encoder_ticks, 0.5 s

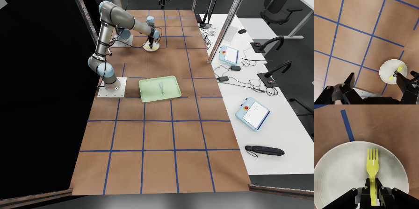R joints 138 -51 88 -128 -91 64, 361 225 22, 0 0 -100, -28 -96 -1, 13. L joints -63 -87 -93 -93 90 7, 468 463 342, -4 -1 -100, 34 -94 0, 88. Camera 408 -1135 988, 1 50 -87, 100 -1 1
3617,1463,3044,596,1013,2780,13,1327,1056,992,995,3077,2123,88

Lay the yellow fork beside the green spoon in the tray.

3618,1437,3032,638,1011,2782,0,1327,1056,992,995,3077,2123,88
